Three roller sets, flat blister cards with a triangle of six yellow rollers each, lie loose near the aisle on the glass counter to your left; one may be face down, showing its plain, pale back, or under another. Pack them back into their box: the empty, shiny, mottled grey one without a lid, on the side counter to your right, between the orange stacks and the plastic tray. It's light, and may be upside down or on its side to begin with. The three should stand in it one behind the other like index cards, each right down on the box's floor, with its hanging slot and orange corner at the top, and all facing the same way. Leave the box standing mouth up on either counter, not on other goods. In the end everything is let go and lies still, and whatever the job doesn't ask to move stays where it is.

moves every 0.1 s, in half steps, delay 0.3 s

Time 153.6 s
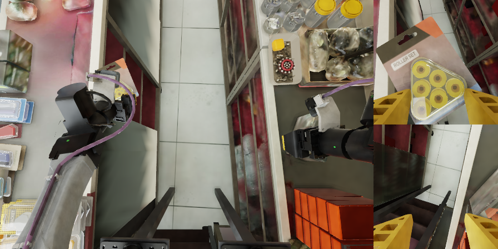C583 R561636260464592518592532523057 L448652293515571569597503476059

R412466505536454530500 L619446479588604535490
R412466505536456532500 L619454475592602534490
R414466507538456532500 L616454469596598534490
R414466509540456534500 L614454463600594534490
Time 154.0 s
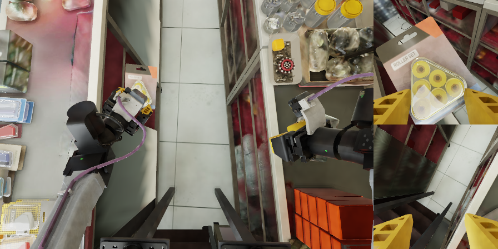C583 R550631261451584521581535546057 L462650288541555573573528438059

R415466513542458533500 L612460459602590534490
R417466517544460533500 L609472455602588532490
R421478525540468528500 L603490451594580528490
R426488531536476524500 L595500450586574525490
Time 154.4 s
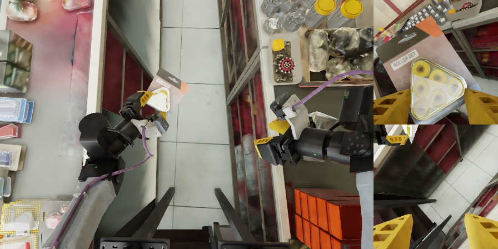C583 R538627261438575521566536566057 L478645283564535568536564433059

R430508526525484518500 L576498463567558516490
R431522522517490515500 L557494478553546511490
R447520515509494513500 L533496488534530504490
R463512512507496514500 L522498495522522501490
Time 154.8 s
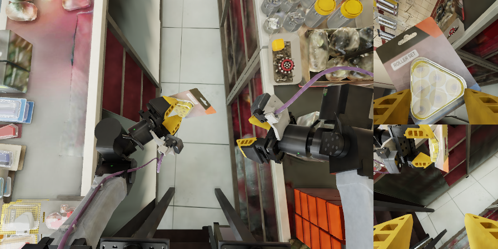C583 R527625263428566521552531580057 L492642278581521554505590458059

R481502513507498514500 L514502497514516499490
R489500511507498512500 L512506497510516499490
R489498509507498512500 L504514500500508500490
R488498507505498512500 L496522502492502499490
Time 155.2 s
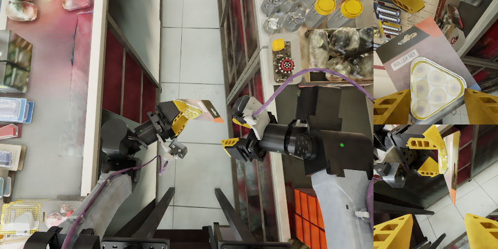C583 R520629263427565519548530582057 L496641277586516548498596471059

R488498505505498512500 L496522502492502499490
R488498505505498512500 L496522502492502499490
R488498505505498512500 L496522502492502499490
R488496505505496512500 L496520502492502499490
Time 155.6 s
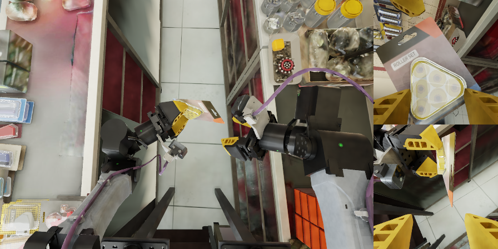C583 R520629264427565520549530582057 L496640277586516548497596473059

R488496505505496512500 L498520502492504499490
R488496505505496512500 L500520502494504498490
R488496505505496512500 L500518502494504498490
R488496505505496512500 L500518502494504498490
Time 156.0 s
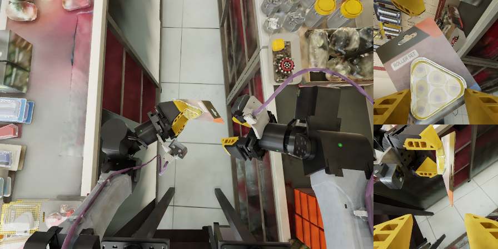C583 R520629264427565520549530582057 L496641277586516548497596472059

R488496505505496512500 L500518502494504498490
R488496505505496512500 L500518502494504498490
R488496505505496512500 L500516502496504498490
R490498505505498510500 L500516502496504498490
R492500502504498508500 L500512502
R496502502 L500508502
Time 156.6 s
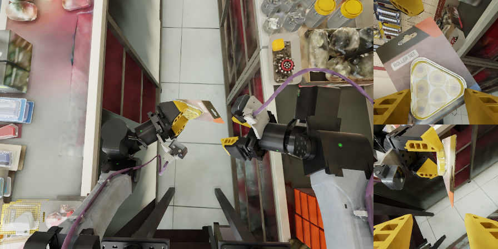C583 R519628264426564520548530582057 L496641277586517548497596471059

L500506502
hold
hold
hold
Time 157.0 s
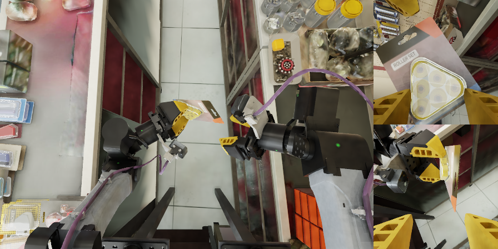C583 R518628264423561521547530583057 L496643277586518548497595470059

R499504516504498500480 L500500500500502498490
R500506532506496498480 L500500500500500500490
R495516550506494498489
R492528567504494498500
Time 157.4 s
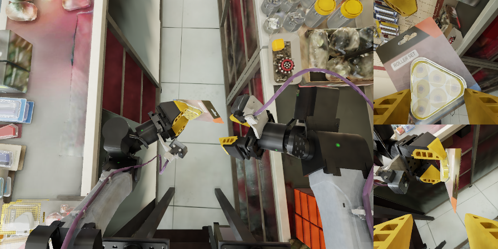C583 R518628265423560521546530583053 L496643277586518548497595470059

R486542565502496496500
R483548555498500494500
R484548531496502492500
R489550515491504491500
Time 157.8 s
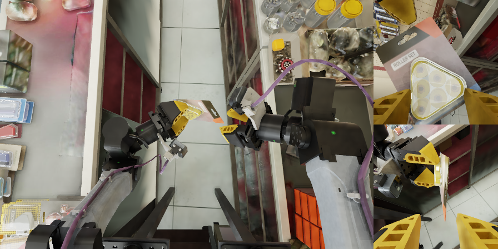C583 R517630270423560520545528585038 L496643277586518548497595470059

R499542510491504491500
R504542506489504491500
R508536505491504491500
R506534506491504491500
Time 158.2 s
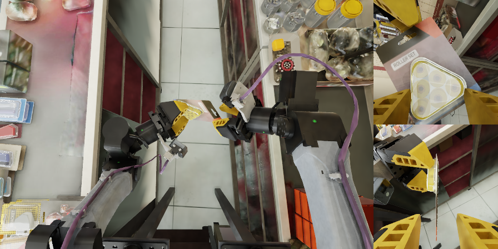C583 R514634273422560519543528586038 L496643277586518548497595470059

R502520504494504496500
R496506500494502502500
R496506500
R496506500
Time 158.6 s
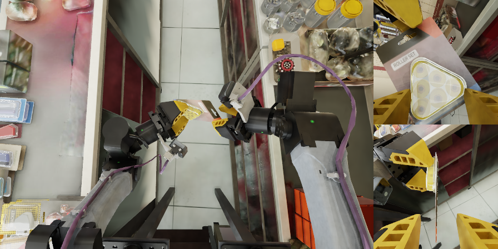C583 R514635273423561519543528586038 L496643277586518548497595470059

R498506500
R498506500
R498506500
R498506500
